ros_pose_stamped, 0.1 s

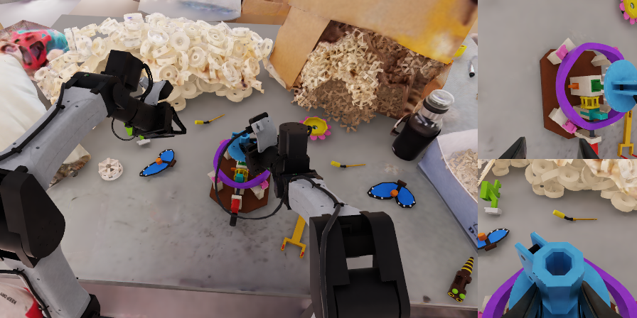R 447 -57 170, 68 63 -39, 67 -74 -2, 27. L 432 120 214, 37 -48 -80, -11 -87 47, 36. Camera -48 -95 761, 60 7 -80, 12 -99 0
right_pose: {position: {x: 0.4467, y: -0.0566, z: 0.1703}, orientation: {x: -0.778, y: -0.295, z: -0.514, w: 0.208}}
right_gripper: {position: 0.0269}
left_pose: {position: {x: 0.4324, y: 0.1200, z: 0.2140}, orientation: {x: 0.948, y: -0.007, z: 0.198, w: 0.250}}
left_gripper: {position: 0.0356}

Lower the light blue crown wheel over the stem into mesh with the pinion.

right_pose: {position: {x: 0.4430, y: -0.0575, z: 0.1473}, orientation: {x: -0.783, y: -0.295, z: -0.507, w: 0.209}}
right_gripper: {position: 0.0252}
left_gripper: {position: 0.0358}
